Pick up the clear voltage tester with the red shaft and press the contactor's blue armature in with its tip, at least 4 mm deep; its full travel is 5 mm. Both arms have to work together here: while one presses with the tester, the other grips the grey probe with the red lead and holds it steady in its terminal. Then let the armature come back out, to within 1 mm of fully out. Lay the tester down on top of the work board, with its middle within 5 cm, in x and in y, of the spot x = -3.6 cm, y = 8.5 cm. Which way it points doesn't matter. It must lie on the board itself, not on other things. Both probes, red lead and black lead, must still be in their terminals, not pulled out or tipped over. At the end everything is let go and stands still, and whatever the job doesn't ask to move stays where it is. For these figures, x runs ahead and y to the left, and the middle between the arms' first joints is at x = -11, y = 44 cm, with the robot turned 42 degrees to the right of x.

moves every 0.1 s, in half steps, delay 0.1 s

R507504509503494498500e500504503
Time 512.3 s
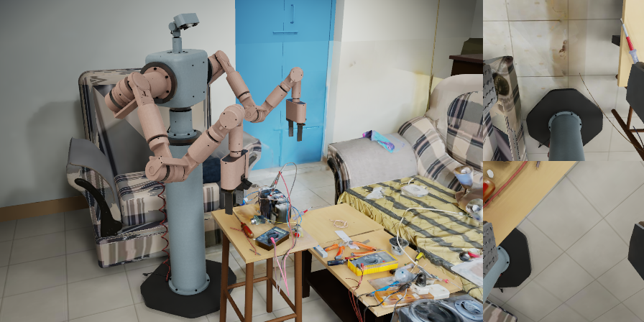C520 R497671579498600500463499407082e449636579 L571668778503600500538499407081e522636771

R531514539514474489500e497512512 L505498503
R559522578527452476500e493522521 L505498503
R576522613537440466500e491530530 L504498502
R586508636544436455500e488536537
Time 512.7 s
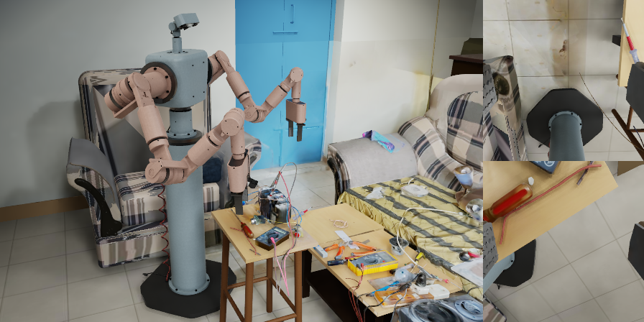C520 R506674590509599513489514402082e448639582 L571668778503600500538499408081e522636771

R587488647546438446500e485538540
R581468640545448444500e484536541
R568454619539460446500e486530537
R551452587532474457500e488524530
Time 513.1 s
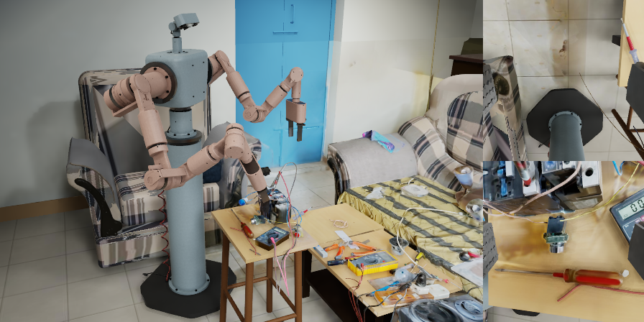C520 R525670619531581550540536416082e445645589 L571668778503600500538499408081e522636771

R529468551520488474500e492514519
R512486521508496491500e496506508
R501496507
hold
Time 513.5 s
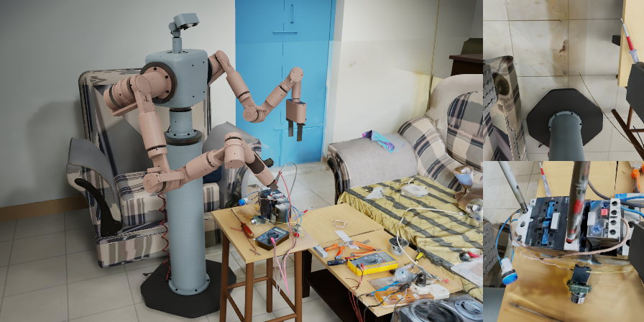C520 R530664628538569561553538424082e443648593 L571668778503600500538499408081e522636771

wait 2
L503502498502504499500e500502500
L514510489506518498500e497504500
L531518475512536496500e496504498
L542530460518554494500e493508498
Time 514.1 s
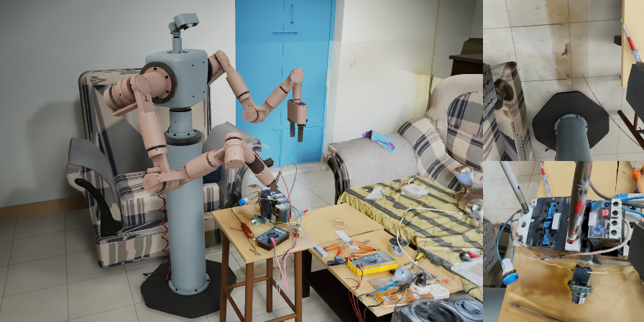C520 R530664628538569562553538424082e443648593 L574669777505600503529502404081e522636771

L547542443523570494500e490512497
L546554426526582495500e488512497
L543568408530590497500e486514495
L531582397532598498500e485514494
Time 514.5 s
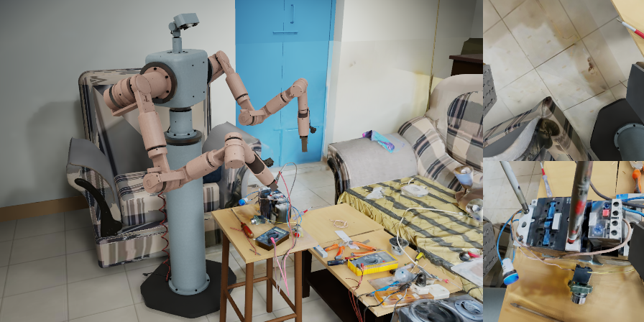C520 R530664628538569562553538424082e443648593 L584678764514598516476519405081e520638771

L515596389534604501500e481516492
L495610387534604504500e480516490
L476620392535604506500e477516490
L462624403536602507500e476516489
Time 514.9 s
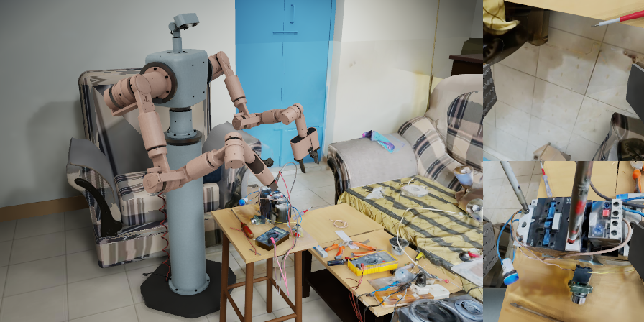C520 R530664628538569562553538424082e443648593 L586699741528593523418536455081e516641770

L450624417535598508500e476514489
L444618432531590511500e477512490
L441610447529578511500e479510489
L445596462526566507500e481508489
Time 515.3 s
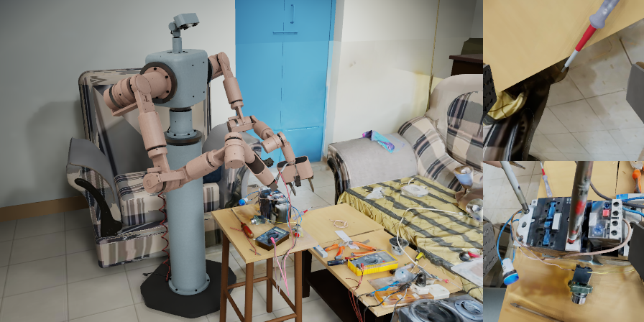C520 R530664628538569562553538424082e443648593 L576723725538590522409532527081e512644768

L453578476522556506500e482508494
L466556486517540505500e486508495
L479532493508522504500e490504497
L490512497501508502500e496504501
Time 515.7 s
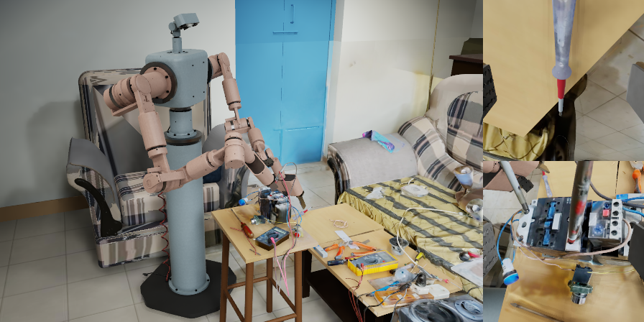C520 R530664628538569562553538424082e443648593 L567738721541589520424522561081e509645766

L497504500
hold
hold
hold
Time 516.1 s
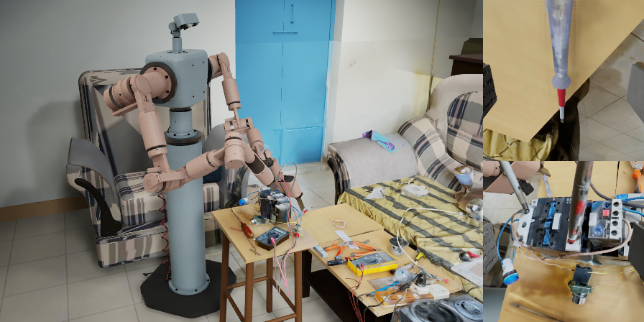C520 R530664628538569562553538424082e443648593 L566738720541589519425521563081e508645766

R505506503500500500481 L507508505501502502481
R509512505500500500481 L511514507504504502481
R509512505500500500492 L512512506503504500492
R509512505500502500479 L511512504501504502478
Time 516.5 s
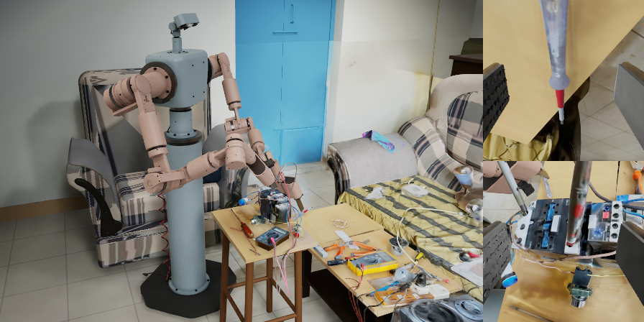C520 R531665629538568562553538425065e443649593 L568741722541589520426520564065e509645766

R509510505500502500480 L509512505501504502479
R509510505500500500491 L509512505501502502491
R507510505 L508510504
R505508506500500500484 L506510501501502502484
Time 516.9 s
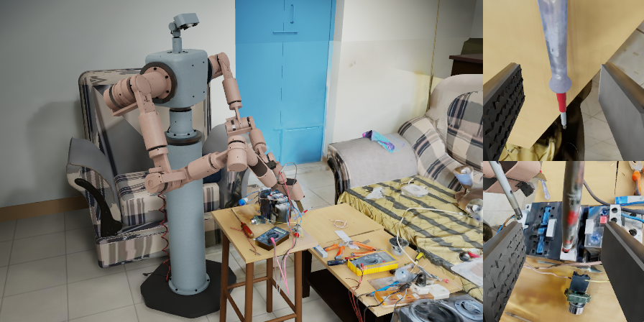C520 R533667630539568562553538424046e444649595 L570743723541589520427519566045e510644765

R506508508502500499484 L503510500500502500484
R505508506502500499493 L502510499500502500493e491500492
R504508505 L503510500
R504506505 L499510498
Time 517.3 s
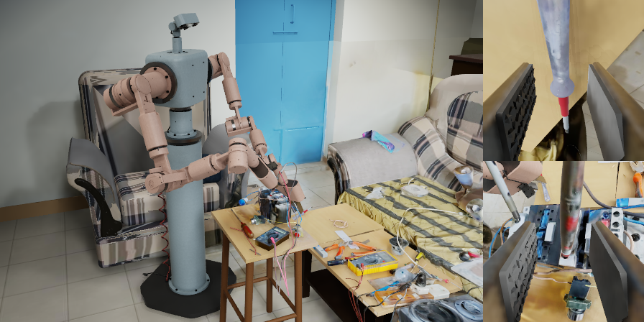C520 R534669631539568562553538425031e444649596 L571745723541589520428518567031e510643764

R504504505 L502508499
R504504505 L502506499
R504506505 L503504500
R502504503 L502504499
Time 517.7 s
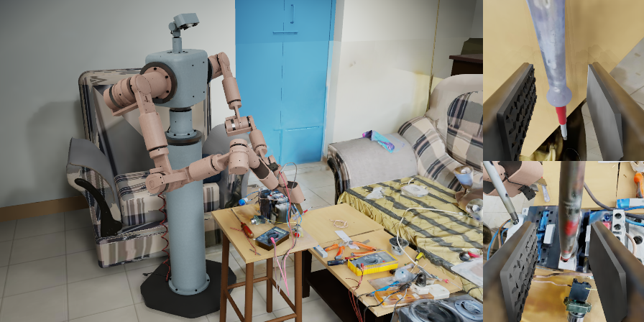C520 R535670632539568562553538425031e444650596 L571747723540589520428518567030e509642762

R502504503 L502504499
R502504503 L502504499
R502504503 L502504499
R502504503 L502506499
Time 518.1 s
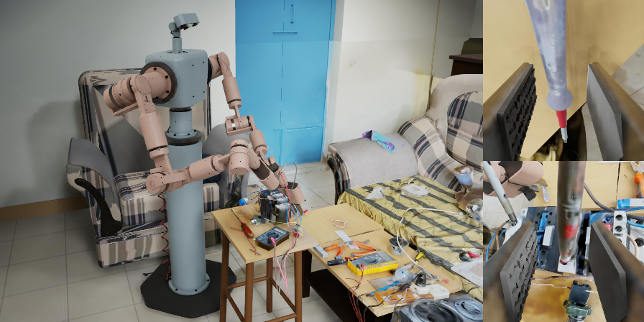C520 R536670632539568562553538425031e444650597 L571748723540589520428518567030e509641761

R502504503 L502504499
R502502503 L502504499
R502502503 L502504499
R502504503 L502504499
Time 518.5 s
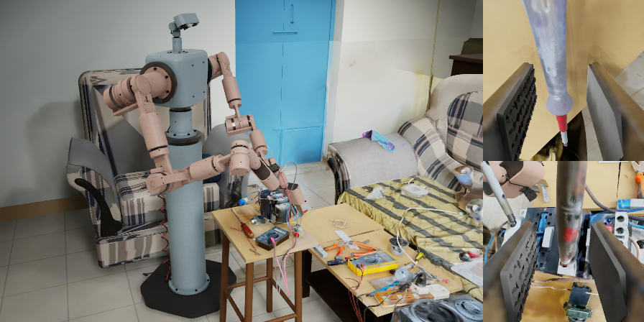C520 R536671633539568562553538425031e444650597 L572749723540589520428518567030e510640760

R501504502 L500504500501502502500
R501504502 L502504499
hold
hold
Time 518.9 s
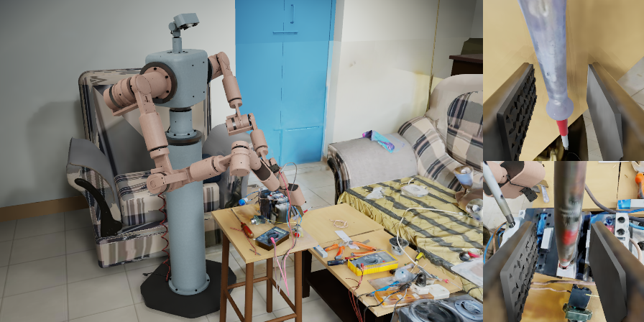C520 R536672633539568562553538425031e444650598 L572750723540590520429517568030e511638758

hold
hold
hold
R503502500
R503504500
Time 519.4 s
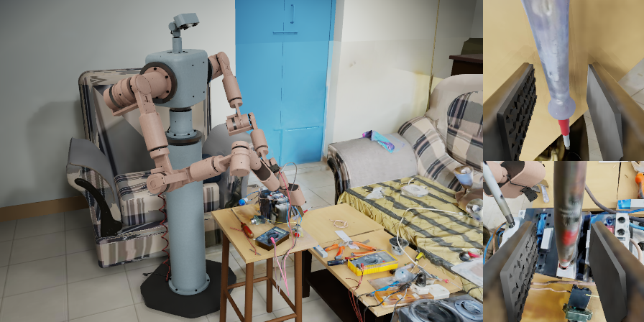C520 R537672633539568562553538425031e444650598 L572750723540589520429517568030e511638758

R503504500499498498500 L502500499
R503502500
R502502499500500500469 L502498499500500500470
R502500499500500500469 L500498500500500500470
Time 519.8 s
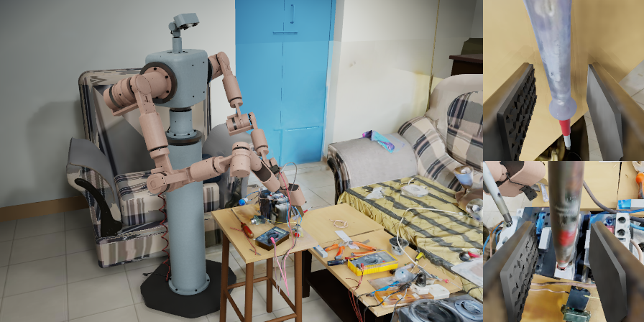C520 R537673634539568562554538425020e444650598 L572750723540589520429517568021e511637757

R500500500500500500491 L500500500500500500488
R500500500500500500491 L500500500500500500488
R500500500500500500491 L500500500500500500488
hold
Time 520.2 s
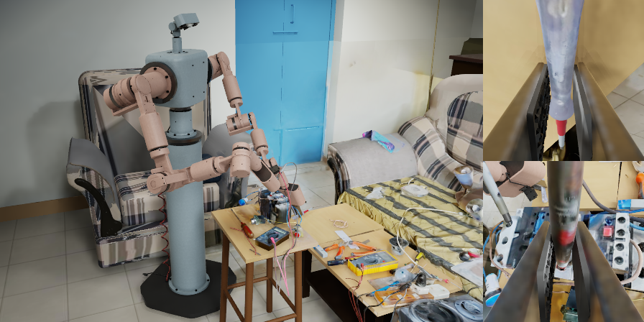C520 R537673634539568562554538425010e444650598 L572749722540590519429517568013e511637757

hold
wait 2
L503498498497498500490e503498500
L513488490493492501490e512496506
L524476482486484501490e523490510
